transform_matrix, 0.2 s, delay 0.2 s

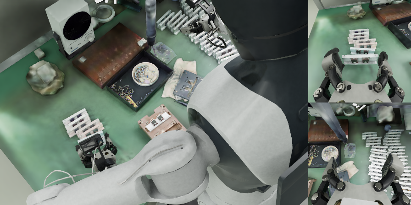R 460 -247 196, 81 11 -58, 14 -99 1, 120. L 343 291 76, 94 -12 -31, -13 -99 -1, 93. Camera -182 448 1266, 38 -31 -87, -63 -78 0
right matrix: 0.570 0.144 0.809 0.460 0.090 -0.990 0.112 -0.247 0.817 0.009 -0.577 0.196; gripper: 0.120
left matrix: 0.305 -0.131 0.943 0.343 -0.053 -0.991 -0.121 0.291 0.951 -0.014 -0.309 0.076; gripper: 0.093

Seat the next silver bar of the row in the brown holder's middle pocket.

left matrix: 0.562 -0.102 0.820 0.322 -0.054 -0.995 -0.087 0.238 0.825 0.005 -0.565 0.089; gripper: 0.072
